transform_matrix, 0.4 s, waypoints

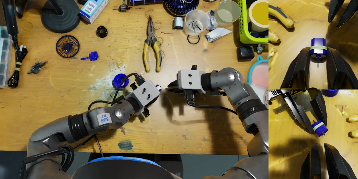R 249 -109 37, -5 77 -64, 100 6 -1, 9. L 242 -62 15, 49 -64 -59, -79 -61 0, 22. Camera 137 -1 714, 15 0 -99, 3 -100 0
right matrix: -0.036 0.998 -0.052 0.249 0.639 0.063 0.766 -0.109 0.768 -0.006 -0.640 0.037; gripper: 0.009
left matrix: 0.364 -0.790 0.494 0.242 -0.465 -0.613 -0.639 -0.062 0.807 0.003 -0.590 0.015; gripper: 0.022

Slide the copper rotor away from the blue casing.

right matrix: -0.037 0.998 -0.051 0.249 0.641 0.062 0.765 -0.109 0.767 -0.004 -0.642 0.037; gripper: 0.010
left matrix: 0.216 -0.934 0.285 0.243 -0.547 -0.358 -0.757 -0.061 0.809 0.007 -0.588 0.014; gripper: 0.011
